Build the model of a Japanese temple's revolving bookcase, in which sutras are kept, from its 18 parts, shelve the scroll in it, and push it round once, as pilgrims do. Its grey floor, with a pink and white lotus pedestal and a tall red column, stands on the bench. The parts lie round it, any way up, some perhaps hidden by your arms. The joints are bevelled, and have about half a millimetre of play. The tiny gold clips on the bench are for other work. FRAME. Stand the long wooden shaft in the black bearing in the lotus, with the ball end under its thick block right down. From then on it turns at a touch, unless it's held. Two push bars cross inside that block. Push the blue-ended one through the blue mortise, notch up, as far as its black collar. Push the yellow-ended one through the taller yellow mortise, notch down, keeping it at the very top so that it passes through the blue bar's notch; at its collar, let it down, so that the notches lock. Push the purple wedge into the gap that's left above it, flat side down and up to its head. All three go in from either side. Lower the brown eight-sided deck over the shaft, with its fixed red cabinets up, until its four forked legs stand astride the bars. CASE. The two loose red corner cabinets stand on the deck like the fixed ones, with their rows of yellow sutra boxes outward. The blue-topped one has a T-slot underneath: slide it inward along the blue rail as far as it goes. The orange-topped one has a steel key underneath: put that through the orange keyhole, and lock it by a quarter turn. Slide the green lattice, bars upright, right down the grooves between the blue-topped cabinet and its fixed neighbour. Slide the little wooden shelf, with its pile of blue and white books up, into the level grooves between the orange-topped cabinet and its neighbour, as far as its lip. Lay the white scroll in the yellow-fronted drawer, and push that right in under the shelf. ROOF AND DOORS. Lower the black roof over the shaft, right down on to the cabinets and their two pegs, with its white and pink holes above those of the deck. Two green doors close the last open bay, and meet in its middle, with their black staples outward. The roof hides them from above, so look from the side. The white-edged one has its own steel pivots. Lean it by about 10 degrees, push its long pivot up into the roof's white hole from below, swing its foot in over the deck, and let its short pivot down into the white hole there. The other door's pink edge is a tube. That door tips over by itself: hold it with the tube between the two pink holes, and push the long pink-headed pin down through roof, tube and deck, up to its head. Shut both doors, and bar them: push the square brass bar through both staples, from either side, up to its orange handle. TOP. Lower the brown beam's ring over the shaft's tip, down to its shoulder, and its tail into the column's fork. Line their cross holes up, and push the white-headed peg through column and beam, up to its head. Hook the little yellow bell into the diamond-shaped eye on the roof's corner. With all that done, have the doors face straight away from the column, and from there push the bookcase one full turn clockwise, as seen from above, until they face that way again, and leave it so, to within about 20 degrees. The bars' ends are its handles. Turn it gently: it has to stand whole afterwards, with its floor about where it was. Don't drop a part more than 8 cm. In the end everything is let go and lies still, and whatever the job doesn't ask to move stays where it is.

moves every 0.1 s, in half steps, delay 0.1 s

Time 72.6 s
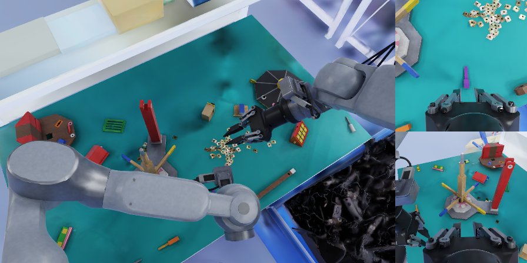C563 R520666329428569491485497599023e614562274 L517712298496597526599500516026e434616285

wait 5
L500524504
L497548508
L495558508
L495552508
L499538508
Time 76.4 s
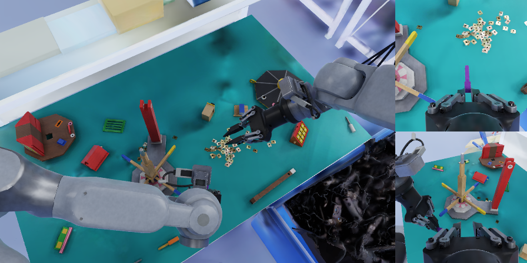C563 R520666329428569491485497599023e614562274 L508705304512591539599494485011e415606278

L459466463506538496490
L458472452502536496490
L452478446498534498490
L467484459498524498490
L458492469496518500490
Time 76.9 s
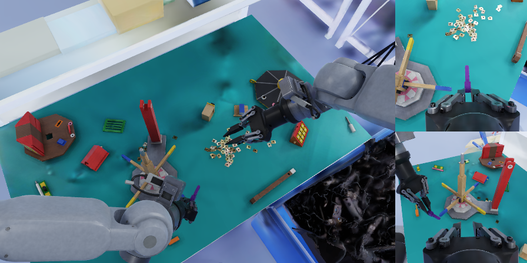C563 R520666329428569491485497599023e614562274 L497698294527589536589491455011e395595262

L446500470494520504490
L434502471492520505490
L433506487492512505490
L427510504493504507490
L425512514495504510490e485470463
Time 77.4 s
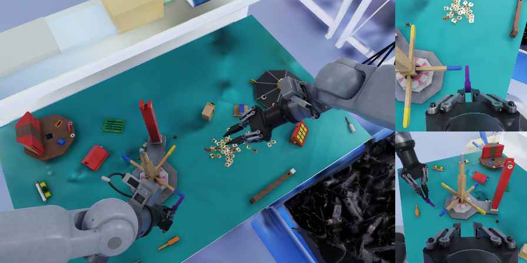C563 R520666329428569491485497599023e614562274 L483698288529592525581491442011e384591246

L453508510498502506490e497462486
L450506518497498508490
L440510519495498510490
L427512530497498510490
L452508520498498506490e508462499
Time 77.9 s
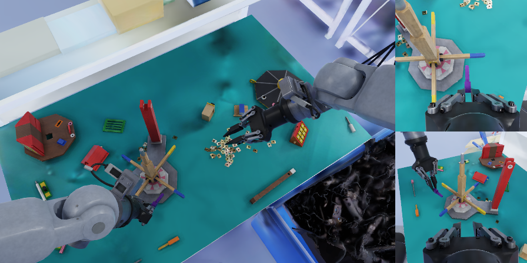C563 R520666329428569491485497599023e614562274 L468701291522595522581494442011e382585240

L452506522500496506490e514452505
L442504525499498510490
L440506527499496510490
L454504522499496508490e513468507
L471504512e521458514
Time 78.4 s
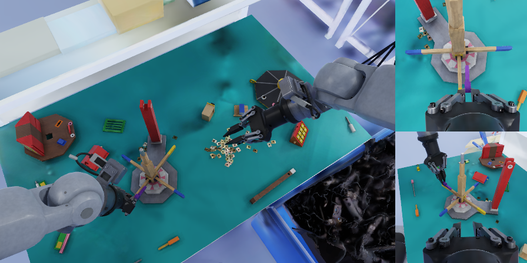C563 R520666329428569491485497599023e614562274 L456702297515597521583499444011e383579240

L491508513
L505514514
L509514515e535474543
L505510508e537462535
L499508508
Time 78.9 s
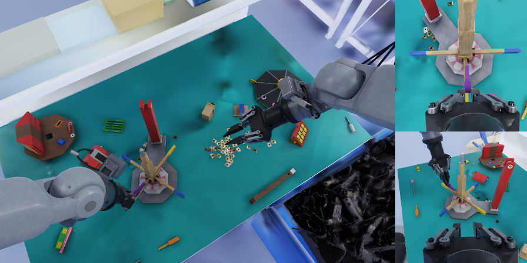C563 R520666329428569491485497599023e614562274 L455704300514597521583500445011e388572246

L501508508
L505508508e528480526
L507508509e534474529
L501508508
L501508508
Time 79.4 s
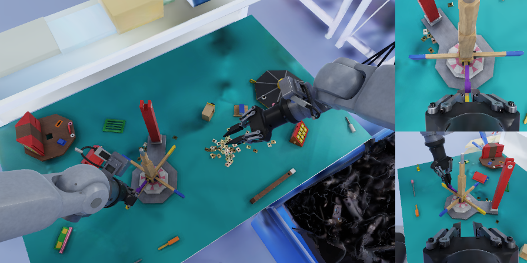C563 R520666329428569491485497599023e614562274 L456706302514597521583500445011e395567252

L504506504
L504502502e517486513
Le515486509
hold
hold
